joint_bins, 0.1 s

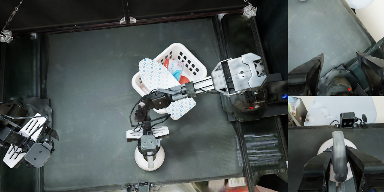R joints 2 24 6 57 68 -113, -194 -34 110, -78 1 -62, 1 100 0, 19. L joints -34 -35 23 -3 81 2, -140 275 282, -24 -28 -93, -79 61 3, 62. Camera -194 -23 1018, 24 -2 -97, -11 -99 -1

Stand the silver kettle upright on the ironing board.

127 121 126 126 132 136 0 127 128 128 129 128 127 255
